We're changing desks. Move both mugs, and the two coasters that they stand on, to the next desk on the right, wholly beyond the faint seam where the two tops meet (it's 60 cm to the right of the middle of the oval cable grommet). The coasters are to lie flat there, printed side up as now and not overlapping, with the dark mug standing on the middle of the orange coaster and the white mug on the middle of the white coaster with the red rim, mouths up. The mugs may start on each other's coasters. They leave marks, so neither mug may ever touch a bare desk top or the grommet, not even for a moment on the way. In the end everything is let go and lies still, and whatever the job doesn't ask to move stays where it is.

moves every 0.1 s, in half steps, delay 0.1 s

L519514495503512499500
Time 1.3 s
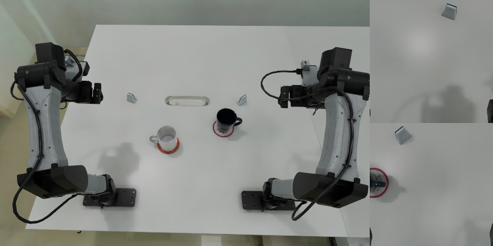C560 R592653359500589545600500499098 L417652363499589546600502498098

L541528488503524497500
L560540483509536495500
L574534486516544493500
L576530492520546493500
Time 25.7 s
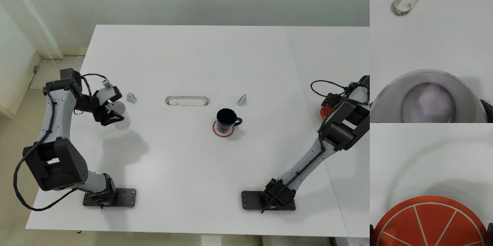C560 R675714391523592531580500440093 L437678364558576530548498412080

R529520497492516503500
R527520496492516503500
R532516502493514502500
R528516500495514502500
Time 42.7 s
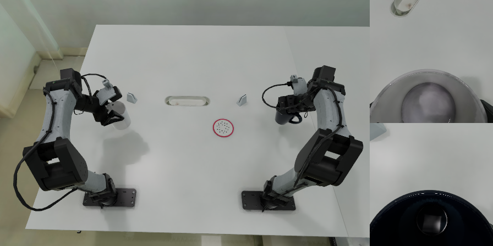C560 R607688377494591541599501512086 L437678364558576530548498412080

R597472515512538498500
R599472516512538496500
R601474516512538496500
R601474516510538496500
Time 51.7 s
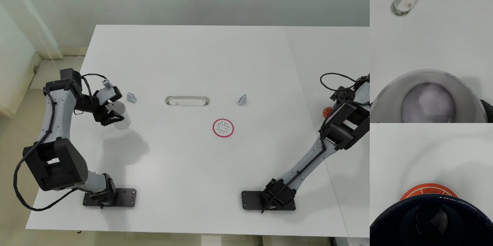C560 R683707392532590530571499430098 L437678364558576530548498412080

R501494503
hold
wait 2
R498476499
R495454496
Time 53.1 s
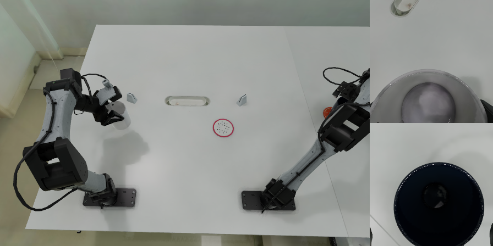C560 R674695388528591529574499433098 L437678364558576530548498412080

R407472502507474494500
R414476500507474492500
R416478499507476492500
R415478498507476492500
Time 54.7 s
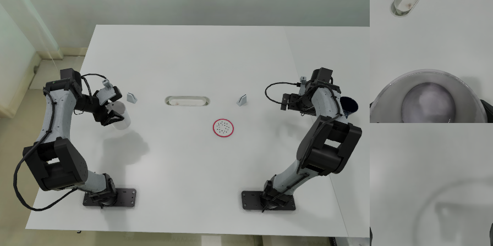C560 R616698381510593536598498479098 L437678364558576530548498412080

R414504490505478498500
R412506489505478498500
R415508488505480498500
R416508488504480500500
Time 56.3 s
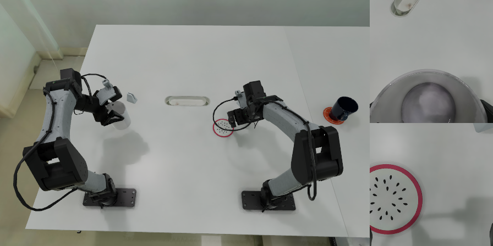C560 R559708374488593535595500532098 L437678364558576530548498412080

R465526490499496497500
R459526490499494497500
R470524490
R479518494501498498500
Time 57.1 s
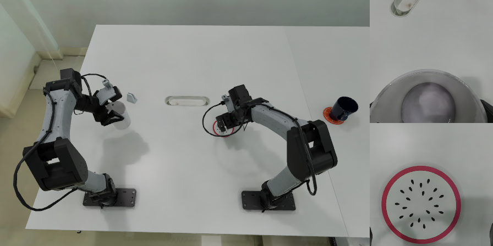C560 R548712373485593532592501540098 L437678364558576530548498412080

R488512497503500497500
R486512497
R489512496501500498500
R495512496
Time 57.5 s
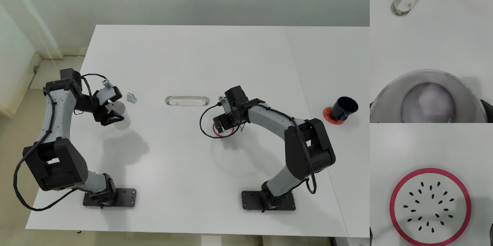C560 R545713372485593532591500542098 L437678364558576530548498412080

R501510498
R501506498
R501504498
R501504498
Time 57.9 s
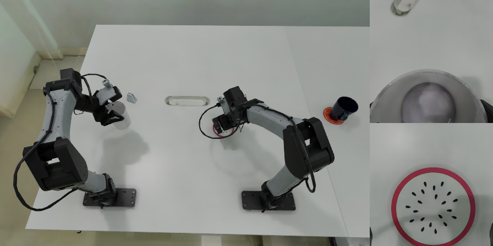C560 R544714372485594532590500543098 L437678364558576530548498412080

R501504498
R503504497
R504506495
R503504497
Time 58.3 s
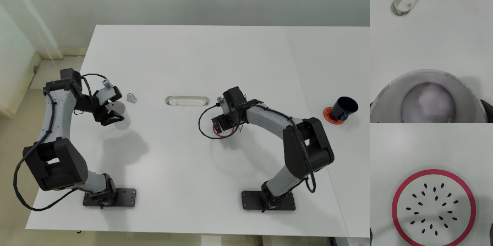C560 R544714372485593532591500542098 L437678364558576530548498412080

hold
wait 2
R493508517
R486520535
R479530552
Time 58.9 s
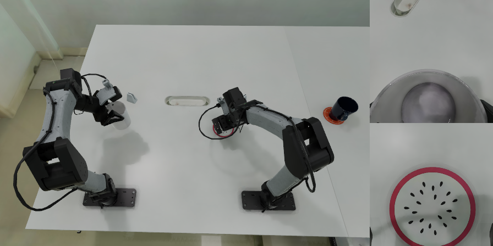C560 R544716372486594532591499541098 L437678364558576530548498412080

R474530567
R476520560507500503500
R481514548507500503500
R490510530507500503500
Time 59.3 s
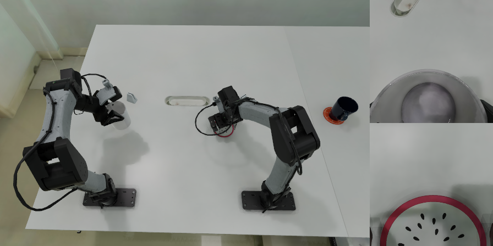C560 R541723379487594530591499541098 L437678364558576530548498412080

R493510523
R496510516
R501514509
R506516496
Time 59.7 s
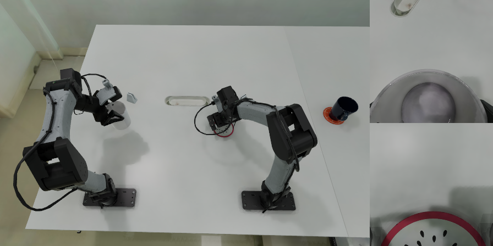C560 R540724381486593533591499541098 L437678364558576530548498412080

R509516488
R510512485
R511508483
R513508477
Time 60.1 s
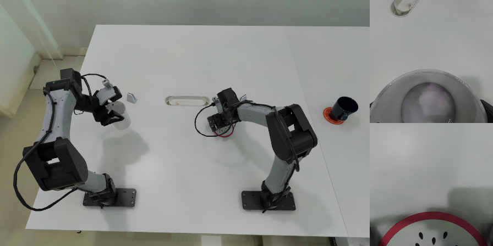C560 R541725381485593535591499541098 L437678364558576530548498412080

R515508472494500498500
R518510466493500497500
R519510462491500496500
R520510461491500496500
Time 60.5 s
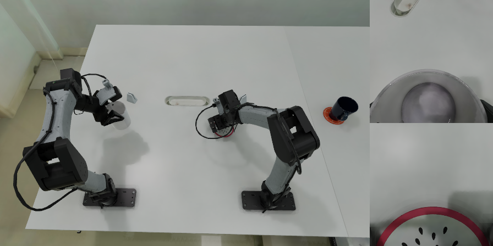C560 R541725380484592537591499541098 L437678364558576530548498412080

R520510461491500496500
R518510466491500496500
R515510472491500496500
R513510477491500496500
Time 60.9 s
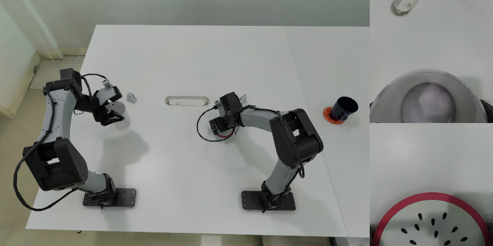C560 R542725377484592537591499541098 L437678364558576530548498412080

R513510477491500496500
R513510477491500496495
R513510477491500496495
R511510478491500496494
R509510482493500497494
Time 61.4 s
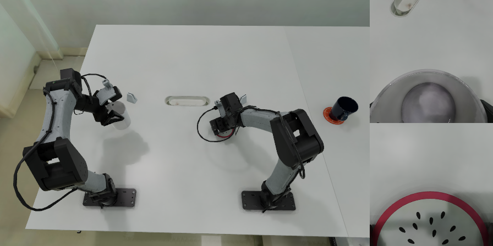C560 R543725377484592537591499541094 L437678364558576530548498412080

R508508486493500497495
R507508488493500497495
R505496487493500497507
R505482487494498498500
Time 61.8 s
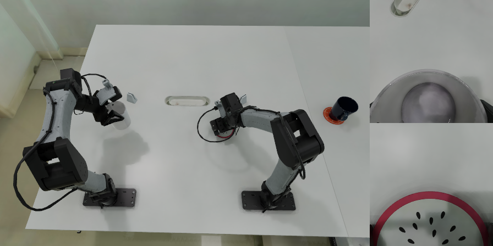C560 R543725376485592536591499541094 L437678364558576530548498412080

R504468489494500498500
R500456500
R492442514
R487430527510498506500
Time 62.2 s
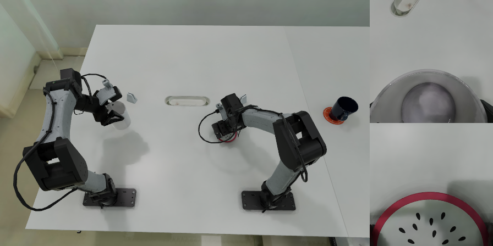C560 R546725370489596527591499541094 L437678364558576530548498412080

R483434538516498508500
R478442545520498510500
R478454545520498510500
R477458547520498508500
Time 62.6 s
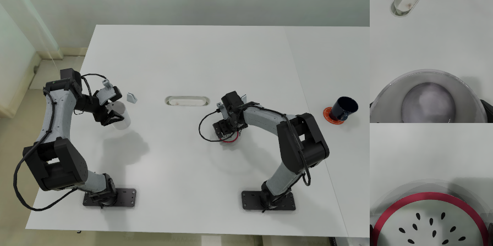C560 R546722368490597524591499541094 L437678364558576530548498412080

R476458549522498509500
R475456552523498511500
R479460548522500511500
R483470538518500509500
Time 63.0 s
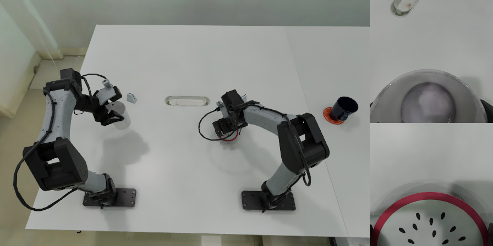C560 R545719370489596527591499541094 L437678364558576530548498412080

R489482523511500504500
R493494512506500502500
R499500504
hold
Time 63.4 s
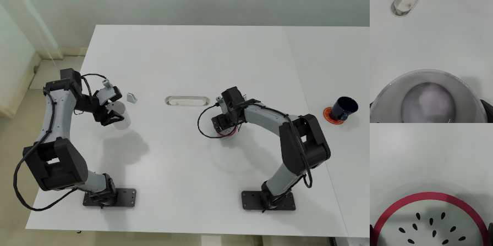C560 R544716374486593533591499541094 L437678364558576530548498412080

hold
hold
R501502496
R501502498
R501502498
R501502496
R501502498
R501502498
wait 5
R524502492498506499500
R549502489500514500500
R575502484500522500500
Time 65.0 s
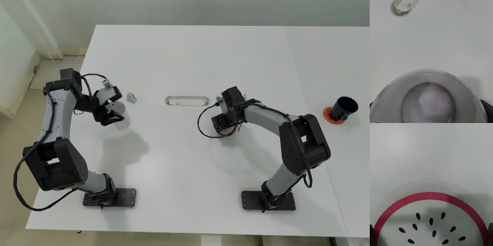C560 R545716374486593533591499540094 L437678364558576530548498412080

R591502478500526500500
R586502478500526500500
R587504476498526499500
R588506474498526499500
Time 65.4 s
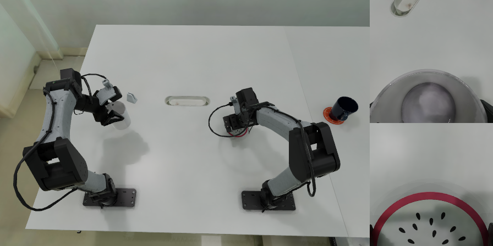C560 R558715373491593536596499527094 L437678364558576530548498412080

R586508474498526499500
R585508471497526501500
R585508471496524500500
R583508470496524500500
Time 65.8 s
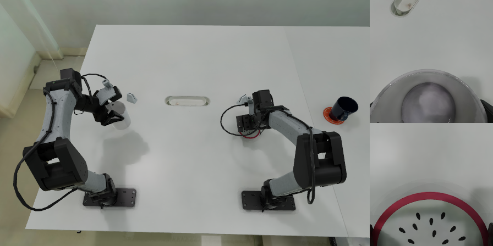C560 R573714371497593537599499511094 L437678364558576530548498412080

R581510470496522500500
R580510467496522500500
R577510468496520500500
R576510470497520501500
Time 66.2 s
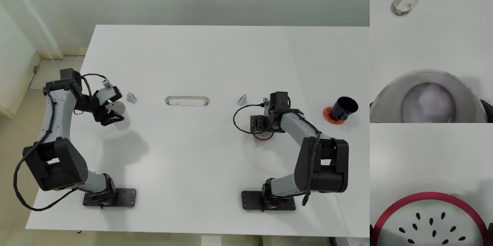C560 R588714368503593537600498495094 L437678364558576530548498412080

R576510470497520501500
R574510471497520503500
R574510471497520503500
R575510474497520503500
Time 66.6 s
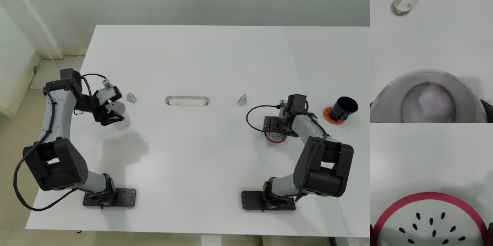C560 R602714365509593536598498480094 L437678364558576530548498412080

R573508477497520503500
R574508482497520503500
R577506485499520504500
R576506487499520502500
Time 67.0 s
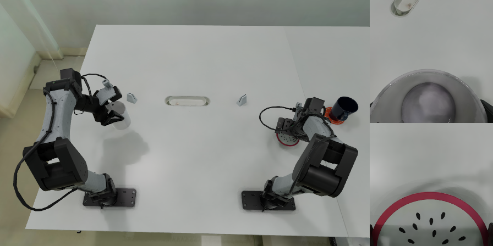C560 R616714361514593534594498466094 L437678364558576530548498412080

R577508485499520502500
R578508488499520502500
R579508490499520502500
R581506491499522502500
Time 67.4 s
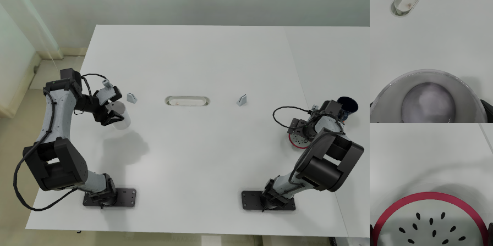C560 R630714358519593531588498453094 L437678364558576530548498412080

R582506489501522503500
R580506489501522503500
R581508485501522503500
R581510487499524504500
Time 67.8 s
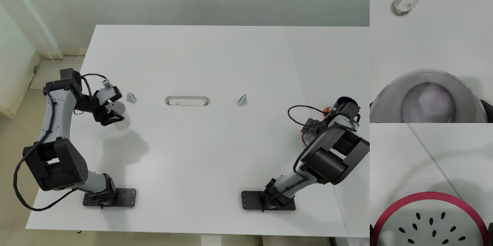C560 R644714356523593529581498441094 L437678364558576530548498412080

R579510486499524504500
R579510486499524504500
R578512482499526504500
R579514480498528506500
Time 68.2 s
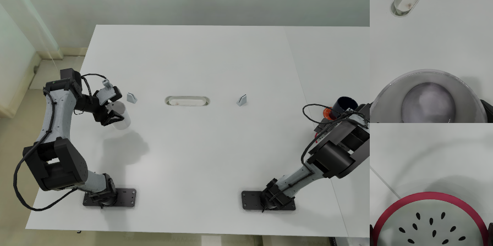C560 R658713355527593527573498432094 L437678364558576530548498412080

R579516480498530506500
R580516478498530506500
R581516476496530505500
R574524476496530505500
